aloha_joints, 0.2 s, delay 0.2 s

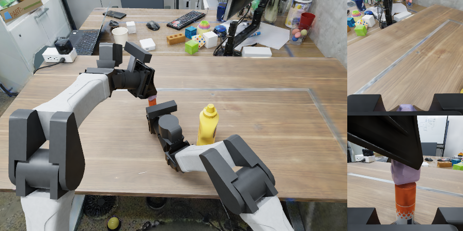R joints 35 155 102 52 12 0, 588 122 25, 92 39 -2, 39 -92 -1, 24. L joints -4 132 114 -19 36 24, 595 121 135, 61 -63 -48, -72 -69 -1, 20. Camera 12 26 638, 68 3 -73, 2 -100 -1
[-0.076, 2.297, 1.998, -0.333, 0.625, 0.413, 0.27, 0.611, 2.697, 1.781, 0.900, 0.215, 0.007, 0.32]

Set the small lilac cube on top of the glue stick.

[-0.078, 2.305, 2.014, -0.354, 0.618, 0.420, 0.52, 0.611, 2.697, 1.781, 0.900, 0.215, 0.007, 0.00]
